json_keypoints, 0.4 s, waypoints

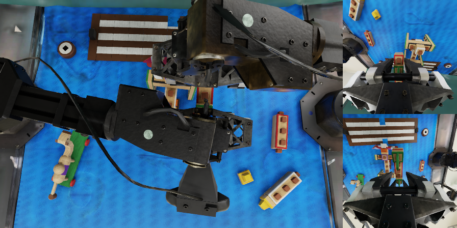R 13 -52 300, 21 -15 -96, -9 -99 14, 45. L -64 -55 220, 22 -15 -96, 8 99 -14, 31. Camera -138 9 678, 20 0 -98, 1 -100 0
{"right": {"points": [-13.0, -33.4, 415.8, 15.6, -19.4, 295.5, 10.0, -83.9, 304.5]}, "left": {"points": [-91.1, -36.4, 335.6, -62.3, -29.4, 216.6, -66.3, -79.7, 223.5]}}

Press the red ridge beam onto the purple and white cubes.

{"right": {"points": [-6.6, -43.0, 386.0, 20.7, -27.2, 265.6, 15.4, -92.5, 273.9]}, "left": {"points": [-91.1, -36.4, 335.6, -63.5, -44.7, 218.7, -65.1, -64.4, 221.4]}}
